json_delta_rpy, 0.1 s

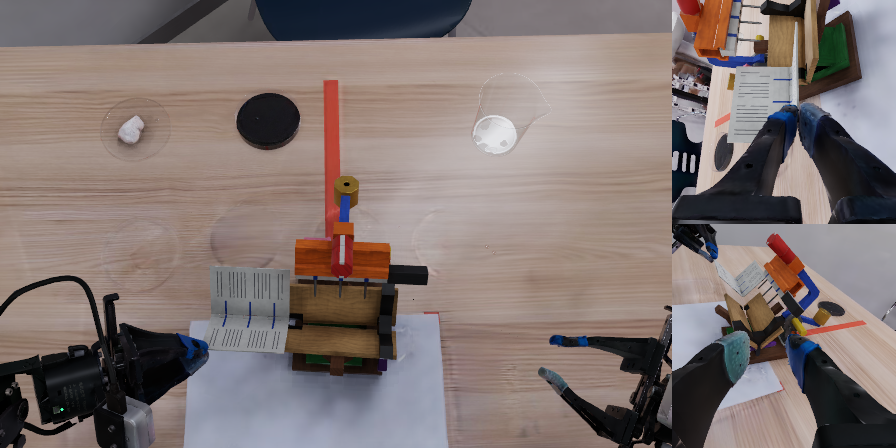R 215 -195 187, 45 89 -5, 88 -44 16, 23. L 239 132 126, 28 -89 -37, -71 6 -70, 1. Camera 125 2 814, 33 -1 -94, -3 -100 0

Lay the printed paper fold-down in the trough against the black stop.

{"right": {"grip": 0.24}, "left": {"position": {"x": 0.8, "y": -0.6, "z": -0.5}, "rotation": {"roll": -0.2, "pitch": 0.0, "yaw": 0.3}, "grip": 0.00}}
